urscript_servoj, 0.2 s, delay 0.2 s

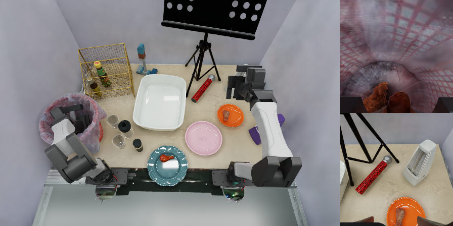R joints -1 73 71 -40 -1 0, 341 -308 230, 75 1 -67, 0 -100 -1, 74. L joints 39 76 41 -32 20 24, 215 430 45, 49 -3 -87, 16 -98 13, 35. Camera -169 -5 954, 49 1 -87, 1 -100 0
servoj([-0.0165, 1.2757, 1.2470, -0.7014, -0.0173, -0.0017]) # right
rq_move(0) # right
servoj([0.6866, 1.3317, 0.7115, -0.5667, 0.3423, 0.4191]) # left
rq_move(133) # left

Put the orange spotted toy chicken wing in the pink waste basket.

servoj([0.6791, 1.3317, 0.7078, -0.5642, 0.3363, 0.4061]) # left
rq_move(255) # left
